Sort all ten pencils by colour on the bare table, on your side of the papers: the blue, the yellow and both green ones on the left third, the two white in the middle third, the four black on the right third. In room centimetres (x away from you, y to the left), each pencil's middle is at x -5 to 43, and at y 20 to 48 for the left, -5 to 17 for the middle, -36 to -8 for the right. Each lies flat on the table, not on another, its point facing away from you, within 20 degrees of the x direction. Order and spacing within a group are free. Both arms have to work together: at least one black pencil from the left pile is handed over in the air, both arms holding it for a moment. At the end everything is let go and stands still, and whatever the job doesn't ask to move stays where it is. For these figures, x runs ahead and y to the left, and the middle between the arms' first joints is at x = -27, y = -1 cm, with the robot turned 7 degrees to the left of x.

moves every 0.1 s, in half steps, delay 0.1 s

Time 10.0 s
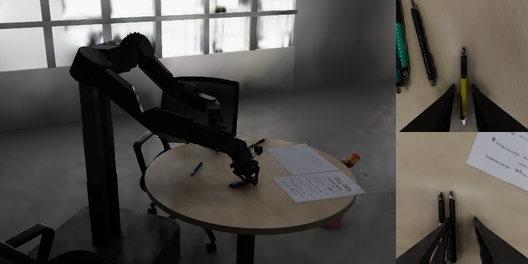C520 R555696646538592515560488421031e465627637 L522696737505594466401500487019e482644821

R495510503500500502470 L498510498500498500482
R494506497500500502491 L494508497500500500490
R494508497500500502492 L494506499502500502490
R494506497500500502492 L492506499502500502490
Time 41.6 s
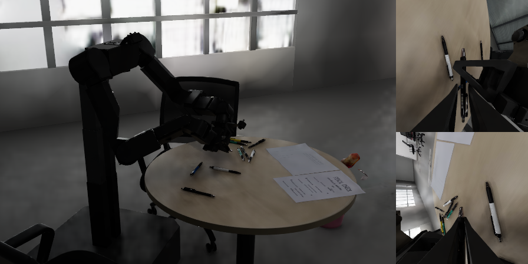C520 R534677683569566529455571446009e432665649 L524674687483567428455429445019e494649790

R494508487 L508488511
R486516473 L515476521
R477524454493500507500 L531474533
R477520442488498510500 L545484548
R483506430482496509500 L549508559511504496535
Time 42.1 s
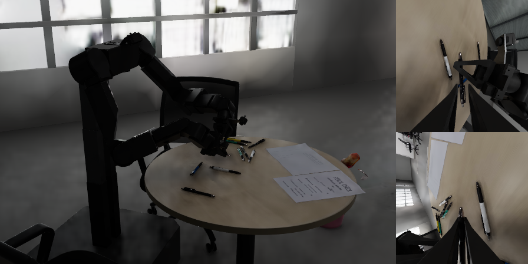C520 R530682676566569529453568444009e429664645 L527669690483565426452429448019e496646791

R486500425478494511500 L549522561518512491535
R496492449485496506500 L538520543513506494522
R496494449485496506500 L535528544518508491500
R487502443482494509500 L533534550523520483500
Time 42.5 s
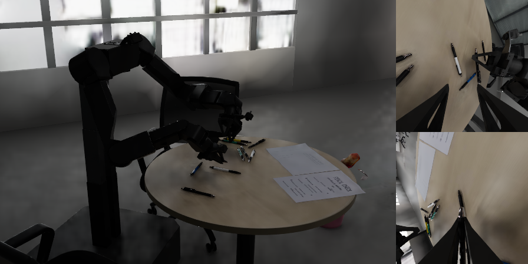C520 R526683667560576526451560437009e428659635 L532670697480571433442436449053e499640795

R492500446483498505500 L534526542518510489500e528456517
R492500436483498507500 L541524547518508489500e525452518
R489502442482492511500 L537534557523520481500
R494498448483496505500 L533528544518510489500
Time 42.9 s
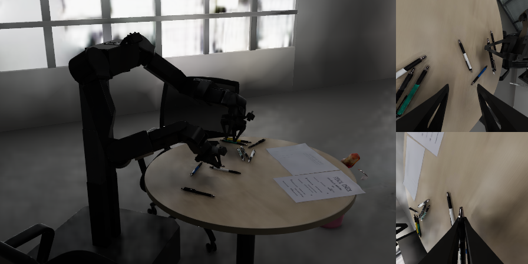C520 R523685658552583520450549429009e427655628 L538673703482580444427450453053e504634796

R492498434483500505500e495478471 L535526548516510488500
R486504439482494511500 L536530554517520481500
R492500452487498508500 L533524548514508486500e516462513
R492498434481500505500 L538524551514506486500e516460515
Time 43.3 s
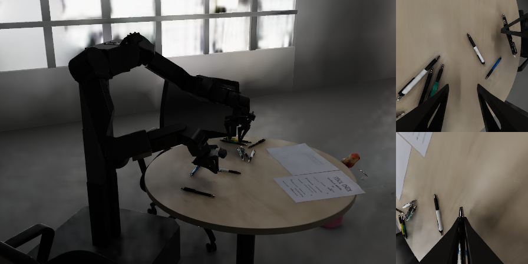C520 R520686646547587513449539424009e426651622 L544675708485586451417462458053e507628796

R490500438480494509500 L537528557518520479500
R492500448485496508500 L533524544514510486500
R495500442483498505500 L535526548512508486500
R492504452480494509500 L538532555514518478500
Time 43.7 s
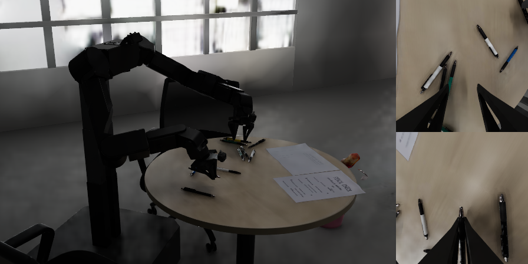C520 R517688638542590506450529419009e425646617 L548678713491591458408477469053e509623797

R488508447476494512500 L541538559514520474500
R492508446474494510500 L540538555513520472500
R498510463476494510500 L526538543511514480500
R497512471478494511500 L517538535508510487500
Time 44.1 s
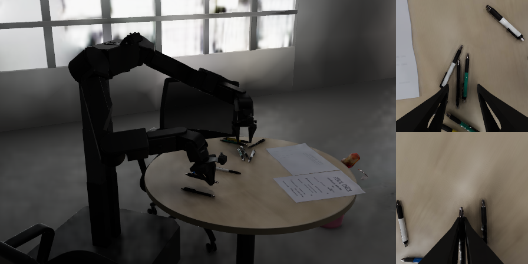C520 R515691630534594494452512413009e426642614 L554684720503593464401497484053e510621798

R501510480480494509500 L512534528505504493500
R503508482485496506500 L512532526506496499500
R504508486491498503500 L506530523506496501500
R506506491 L501532518506496503500
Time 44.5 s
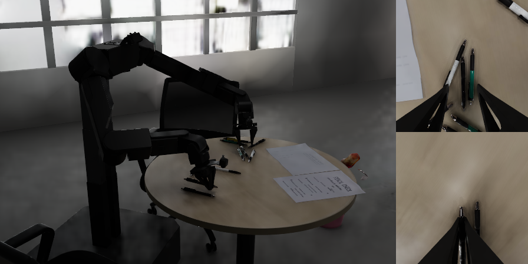C520 R514694628530595487454502411009e428641613 L556687722505593465401501487053e510620798

R507506495 L498530514
R506508499 L498530514
R506510501 L494532509
R504512503 L493534507
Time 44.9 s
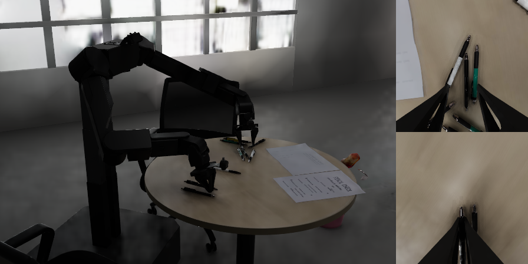C520 R514695626530594485454501411009e428641613 L558688723506593465401501485053e510620798

R503508507 L489534504
R503506509 L488532502
R507502509 L487530504
R507500509 L487528506
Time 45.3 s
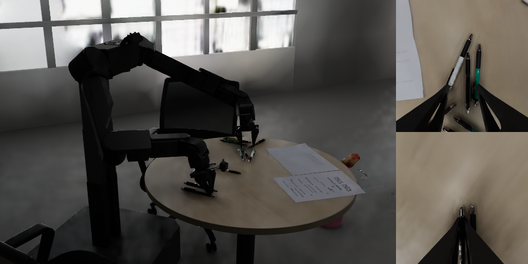C520 R514696625530594485454501411009e428641614 L558689723507593465401501485053e510621797

R507500509 L487526506
R507500509 L487526504
R506500511500500500514 L487526504
R507500509500500500514 L489520502
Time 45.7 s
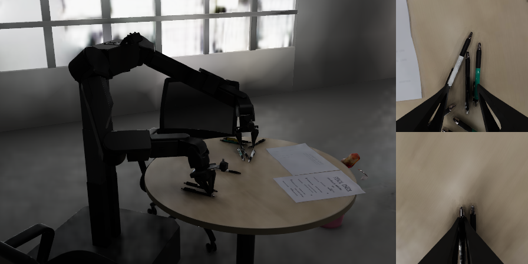C520 R514696625530594485453500412013e428641614 L557692723506594466401501485053e510621797

R506500511500498498510 L496508501
R500500500500500500500 L500500500
R500500500500500500500
R499500494
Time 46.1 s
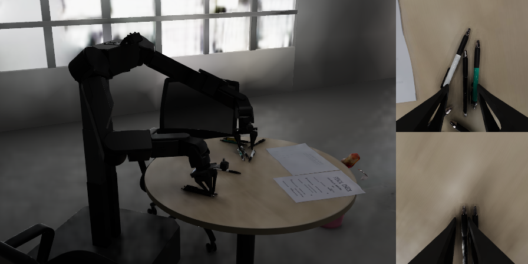C520 R515696626530594485453501412022e429641614 L556693723505594466401500485053e510622797

R499500496
R497476495 L500500500500500500475
R499454496 L500500500500500500475
R501456496 L500500500500500500486
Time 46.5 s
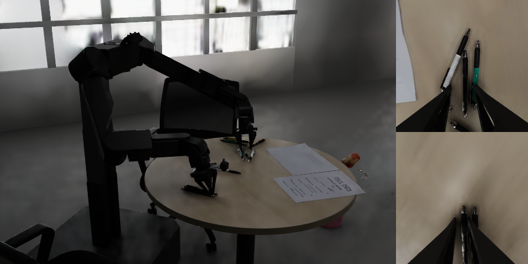C520 R514696627528595486453501412022e429640614 L556693723505594466401500486026e510622797

R506450489497498495500
R497454481
R495460479494502497500
R499464482494500497520 L500504500
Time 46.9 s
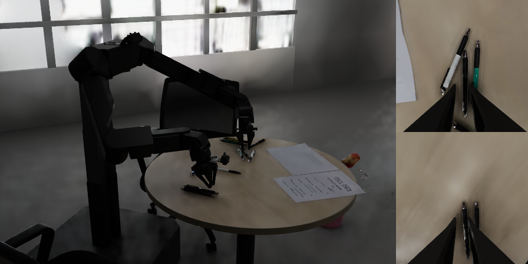C520 R515689628529595486454502411022e430638613 L556693723505594466401500486027e510622796

R496470485496500497520 L500506500
R497470481496500497511 L500508500
R497470481e500468478 L498510502
R499474482e502468478 L498512500
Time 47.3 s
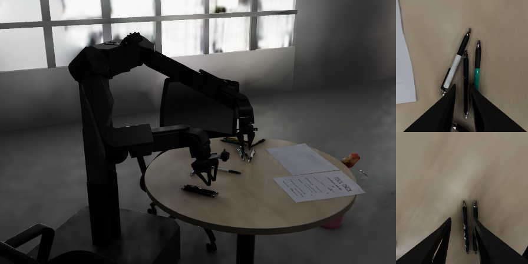C520 R515687628529595487454502411041e430637612 L557693723505594466401500485027e510622796

R497480481494500499500 L498514498
R494488485 L499512496
R494490487 L499512496
R496488485 L498512498
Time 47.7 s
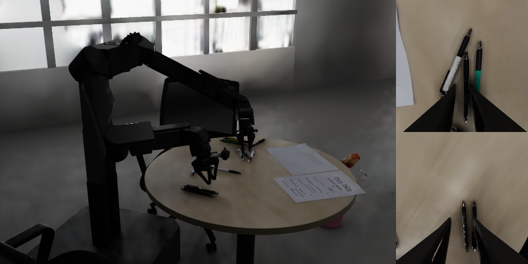C520 R515686628529595486454501411041e431634610 L557695722505594466401500485027e510623795

R496488485 L498512498
R498488486 L498510498
R499492492e500486490 L498508500
R500496498 L498506502
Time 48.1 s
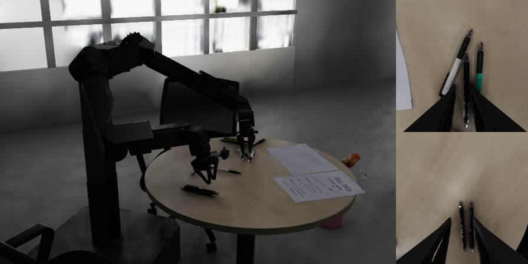C520 R515684626530594484453499412041e431633609 L557696721505594466401500485027e510623793

L497504504
L497504504
L498504502
hold
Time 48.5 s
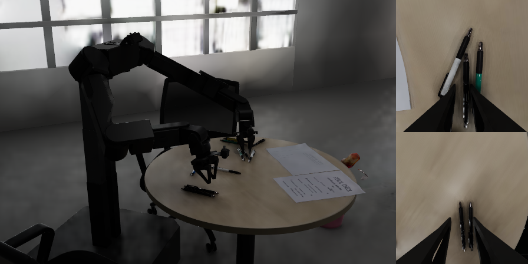C520 R515684626530594484454499411041e431632609 L557696722505594467401500485027e510623793

hold
hold
hold
hold
